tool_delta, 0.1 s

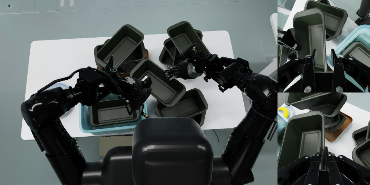R 115 981 436, -58 78 26, 65 25 71, 8. L 23 934 328, 45 88 18, -61 44 -66, 37. Camera 1227, -1 94 33, 100 1 0

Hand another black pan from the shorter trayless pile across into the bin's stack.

R500500500500500500492 L499500510500501499501
